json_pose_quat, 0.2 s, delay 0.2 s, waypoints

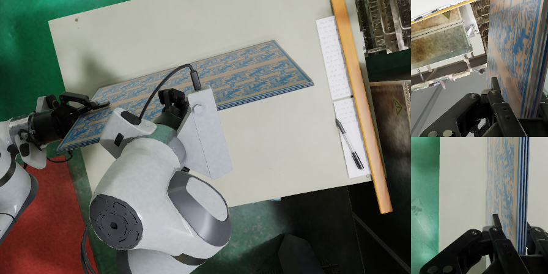R 524 346 1136, 37 -3 -93, -80 -52 -30, 25. L 443 536 988, 56 -83 0, 79 54 30, 27. Camera 580 282 1867, -13 2 -99, 33 -94 -6
{"right": {"position": [0.524, 0.346, 1.136], "rotation": [0.081, -0.855, 0.483, -0.169], "gripper": 0.025}, "left": {"position": [0.443, 0.536, 0.988], "rotation": [0.669, 0.420, 0.568, -0.233], "gripper": 0.027}}

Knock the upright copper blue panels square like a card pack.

{"right": {"position": [0.523, 0.349, 1.135], "rotation": [0.084, -0.857, 0.480, -0.165]}, "left": {"position": [0.453, 0.530, 0.994], "rotation": [0.670, 0.423, 0.565, -0.232]}}
